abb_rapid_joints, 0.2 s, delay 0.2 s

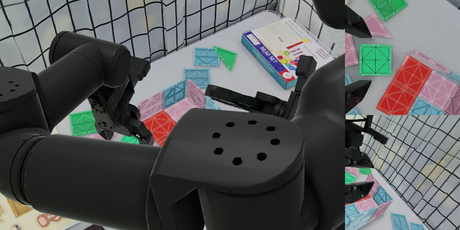R joints 9 -42 56 -122 -64 -34 -28, 380 -65 158, 91 33 -23, 3 -63 -78, 29. L joints -77 34 -97 -89 77 64 3, 451 131 35, 11 -15 -98, -83 -56 -1, 87. Camera -108 381 872, 53 -36 -77, -56 -83 0
T_ROB_R: MoveAbsJ [8.6,-41.7,55.8,-122.0,-64.3,-33.7,-28.1], vmax, fine, tool0;
T_ROB_R: g_MoveTo 29.1;
T_ROB_L: MoveAbsJ [-77.2,34.5,-97.4,-89.4,77.3,63.7,3.1], vmax, fine, tool0;
T_ROB_L: g_MoveTo 86.9;

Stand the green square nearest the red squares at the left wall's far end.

T_ROB_R: g_MoveTo 30.0;
T_ROB_L: MoveAbsJ [-75.8,33.6,-98.5,-87.6,75.7,61.8,2.2], vmax, fine, tool0;
T_ROB_L: g_MoveTo 87.7;
